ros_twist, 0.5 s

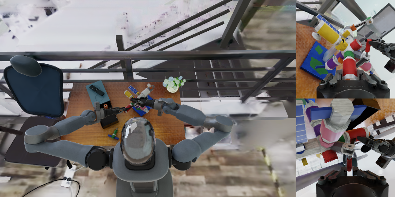R 456 77 237, 34 92 -21, -86 39 34, 12. L 419 113 162, 34 -88 -33, -52 -47 71, 34. Camera -157 -35 1370, 48 -1 -88, -2 -100 0

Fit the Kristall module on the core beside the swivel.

right_twist: {linear: {x: -0.013, y: -0.013, z: -0.016}, angular: {x: 0.00, y: 0.00, z: 0.00}}
right_gripper: {position: 0.000}
left_twist: {linear: {x: 0.000, y: 0.000, z: 0.000}, angular: {x: 0.00, y: 0.00, z: 0.00}}
left_gripper: {position: 0.000}
